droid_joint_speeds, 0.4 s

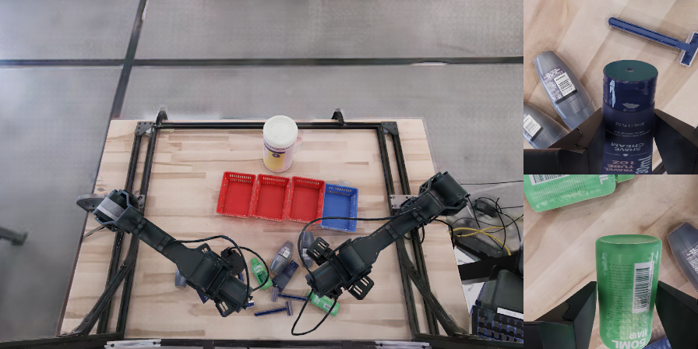R joints 34 103 76 -64 0 -14, -175 -194 93, 1 0 -100, 68 74 1, 38. L joints -32 117 103 -76 0 -66, -214 136 124, 0 0 -100, -83 -56 0, 29. Camera -302 3 1050, 41 1 -91, 0 -100 -1

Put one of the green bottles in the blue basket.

[-0.03, -0.02, -0.03, 0.01, 0.00, -0.07, 0.71, 0.00, 0.01, 0.01, -0.01, 0.01, 0.00, 0.78]
